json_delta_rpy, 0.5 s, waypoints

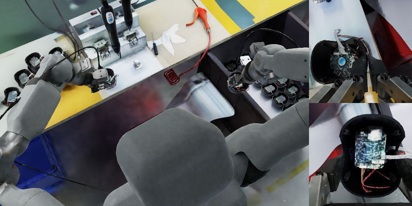R 275 -499 91, 24 -8 -97, -35 -94 -1, 68. L 564 -65 50, 6 -50 -86, -95 25 -21, 4. Camera -74 93 1089, 40 -24 -88, -51 -86 0

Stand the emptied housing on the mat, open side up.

{"right": {"position": {"x": -3.3, "y": -10.4, "z": 2.3}, "rotation": {"roll": -0.5, "pitch": -0.5, "yaw": -1.3}, "grip": 0.52}, "left": {"position": {"x": 0.2, "y": -1.7, "z": -2.3}, "rotation": {"roll": -0.1, "pitch": 0.0, "yaw": 0.1}, "grip": 0.00}}
